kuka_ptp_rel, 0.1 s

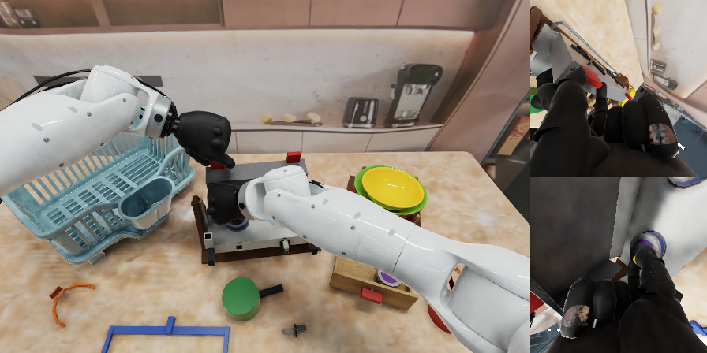R joints -37 -72 17 -74 -99 -31 3, 518 76 121, 30 -12 -95, -30 -95 2, 12, tips 2 -141 181, -3 -158 180, -10 -140 106, 3 -137 95, 18 -130 87. L joints 13 -51 -11 -66 103 -44 50, 558 107 265, 15 1 -99, 13 -99 0, 27, tips -5 135 182, -4 174 179, -15 141 92, 4 140 85, 17 139 82. Camera 92 -13 692, 70 2 -71, 2 -100 -1

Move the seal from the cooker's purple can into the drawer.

R: PTP_REL {A1 -0.08, A2 0.12, A3 0.17, A4 -0.64, A5 0.12, A6 -0.15, A7 0.25}
R: GRIP(8.3)
L: GRIP(0.0)
